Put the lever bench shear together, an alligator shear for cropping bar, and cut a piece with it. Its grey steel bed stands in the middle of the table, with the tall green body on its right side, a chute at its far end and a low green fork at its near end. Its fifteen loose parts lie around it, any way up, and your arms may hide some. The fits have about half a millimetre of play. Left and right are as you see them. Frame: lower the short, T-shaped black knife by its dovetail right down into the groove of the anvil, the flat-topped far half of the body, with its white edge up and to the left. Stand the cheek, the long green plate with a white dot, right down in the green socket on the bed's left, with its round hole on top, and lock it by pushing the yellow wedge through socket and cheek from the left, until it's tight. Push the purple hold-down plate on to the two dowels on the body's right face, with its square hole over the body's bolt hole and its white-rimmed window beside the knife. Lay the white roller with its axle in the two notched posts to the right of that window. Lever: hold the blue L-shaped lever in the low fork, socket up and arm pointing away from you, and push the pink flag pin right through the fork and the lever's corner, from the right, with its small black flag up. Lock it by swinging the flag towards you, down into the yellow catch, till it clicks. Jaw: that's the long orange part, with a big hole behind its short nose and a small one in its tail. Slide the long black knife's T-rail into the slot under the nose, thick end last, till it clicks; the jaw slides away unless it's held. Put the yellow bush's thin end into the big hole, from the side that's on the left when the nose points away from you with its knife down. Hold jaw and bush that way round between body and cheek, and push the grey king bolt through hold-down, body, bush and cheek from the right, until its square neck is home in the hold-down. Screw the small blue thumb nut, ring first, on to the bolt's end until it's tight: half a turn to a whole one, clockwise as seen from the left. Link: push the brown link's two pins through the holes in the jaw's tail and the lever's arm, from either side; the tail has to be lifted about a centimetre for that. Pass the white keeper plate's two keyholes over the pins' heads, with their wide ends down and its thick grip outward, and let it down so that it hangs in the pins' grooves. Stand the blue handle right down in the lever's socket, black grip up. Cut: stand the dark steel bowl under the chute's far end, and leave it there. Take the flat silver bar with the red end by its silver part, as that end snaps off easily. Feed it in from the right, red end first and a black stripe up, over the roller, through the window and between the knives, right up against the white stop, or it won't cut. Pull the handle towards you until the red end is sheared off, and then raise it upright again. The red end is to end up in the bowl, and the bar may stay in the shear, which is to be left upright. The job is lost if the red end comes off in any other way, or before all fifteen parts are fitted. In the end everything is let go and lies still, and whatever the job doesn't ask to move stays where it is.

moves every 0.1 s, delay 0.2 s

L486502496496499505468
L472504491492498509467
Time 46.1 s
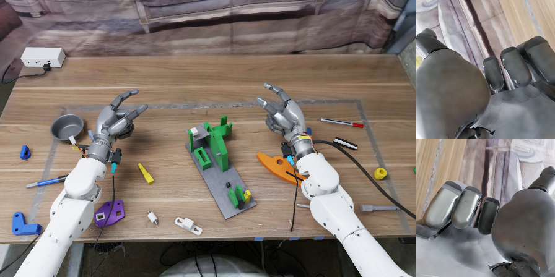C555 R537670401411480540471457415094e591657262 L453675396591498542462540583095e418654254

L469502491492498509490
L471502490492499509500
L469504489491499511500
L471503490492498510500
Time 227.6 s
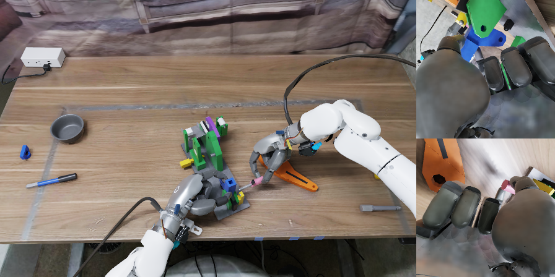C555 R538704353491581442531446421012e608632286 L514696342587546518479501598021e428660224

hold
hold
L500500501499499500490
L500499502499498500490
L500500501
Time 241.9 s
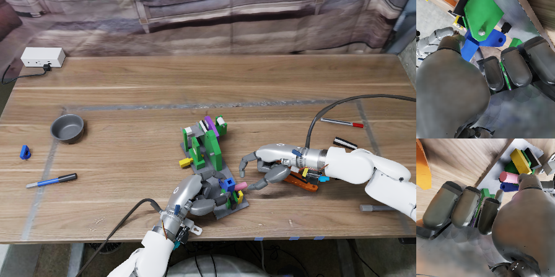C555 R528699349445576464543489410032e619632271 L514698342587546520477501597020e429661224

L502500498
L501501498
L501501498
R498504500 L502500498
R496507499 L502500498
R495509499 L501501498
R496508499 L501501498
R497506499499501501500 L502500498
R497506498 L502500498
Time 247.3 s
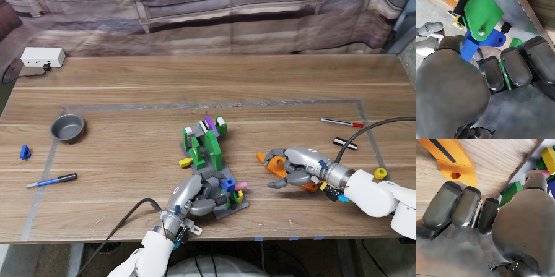C555 R545698354441580497504499400054e631620256 L514698342587546520477501597020e429661224

R521503499499517497500 L501501498
R522503500499517497500 L501500498499501500515
R521503500499517497500 L501500498499501500515
R521504500499516497500e498509487 L502495498500500500512
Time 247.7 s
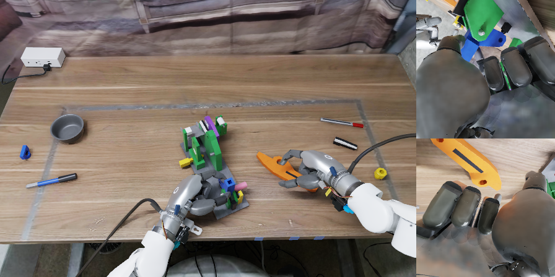C555 R554699355445583509481498402054e633616251 L514698342587546520477501597020e429661224

R518503501500514497500e496516485 L498489502
R513501501500510499500 L497489503
R507502502500507499500 L496488503
R505505502500506499500 L496488503
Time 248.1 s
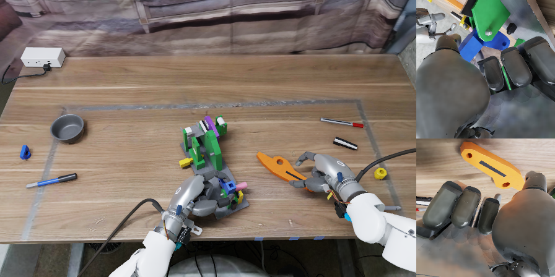C555 R564702356453586521457499410054e633619246 L515696341587546518478502598030e429661223

R503505502500505499500e492519491 L497487503
R503504503500504500500e492518491 L496489503
R503504501500504500500 L496491503
R505505502500504499500 L496492503
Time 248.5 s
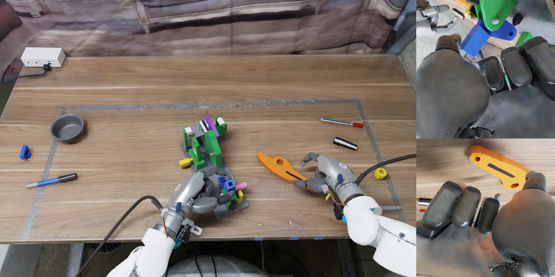C555 R566703357456586525450500413054e631624244 L515692341587546518478502598030e428660222

R503505502500504500500 L497491502
R503503502500503500500 L497492502
R502501502 L496495503
Re498504498 L496498503
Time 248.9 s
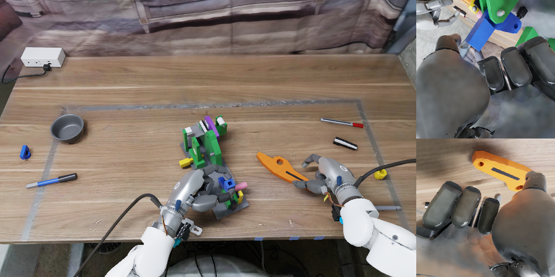C555 R568706357458587527446500416054e629628243 L515689341587546519478502598030e428660221

L496499503
L497499503
L497499503
L497499502
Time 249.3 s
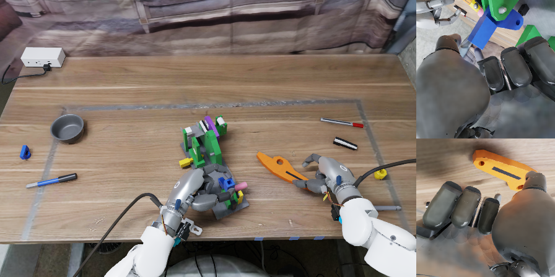C555 R568706358458587528445500416054e628629242 L515688341587546519478502598030e428660221

L497498502
L498499501
hold
hold
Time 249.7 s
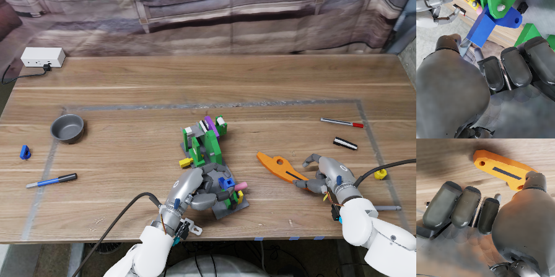C555 R568706358458587528445500417054e628629242 L514688342587546519478501598030e428660221

hold
R499503500
R499506501
R498507502
R497506503
R496506502501501500500
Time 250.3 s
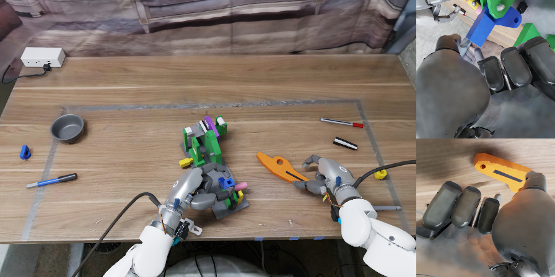C555 R568707358459587527445500417054e628630242 L514688342587546519478501597030e428660220

R497504502
R498505501
R499505503
R497506502
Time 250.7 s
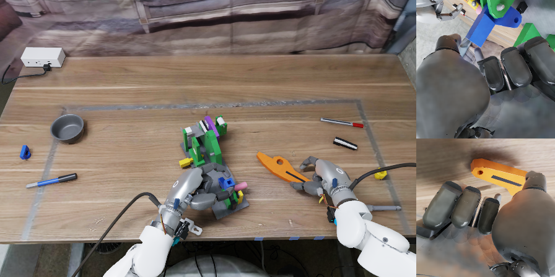C555 R567710358459587528444500417054e626633242 L514688342587546519478501597030e428660220

R497506502
R497506503
R498504503
R497504502
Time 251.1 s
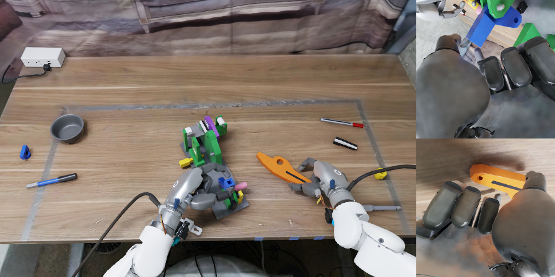C555 R567712359459587528444500417054e625635243 L514688342587546519478501597030e428660220

R497505502
R497505502
R500500500
R500500500
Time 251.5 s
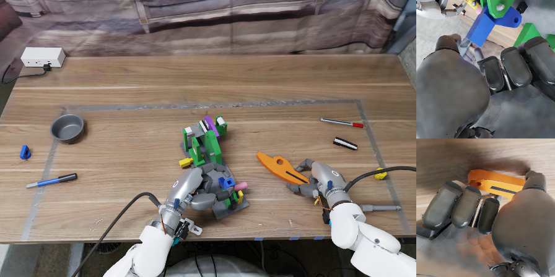C555 R566715360459587529444501417054e624636243 L514688342587546519478501597030e428660220

hold
hold
R499500500500500500460
R499500500500500500460
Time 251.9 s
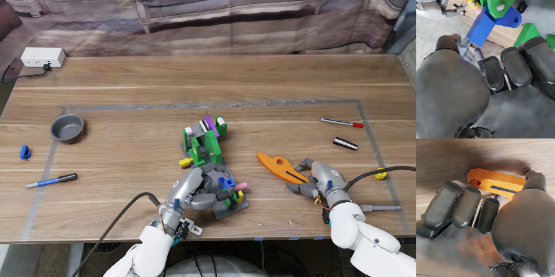C555 R566715360459586529444501417054e624637243 L514688342587546519478501597030e428660220

R502501500500500500469
R502501500500500500469
R502501500500500499469
hold
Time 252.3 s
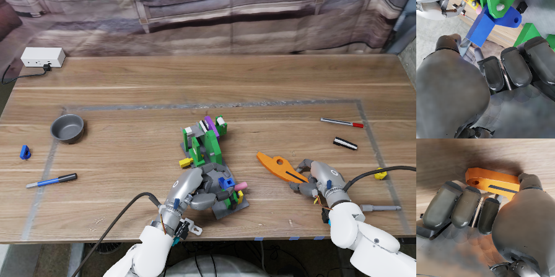C555 R565714360458586529444501417034e623637243 L514688342587546519478501597030e428660220

hold
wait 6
R498487498498499502490 L492495494504501504500
R494472497497498504490 L484489487509502507500
R490463500498497504490 L482487486511502507500
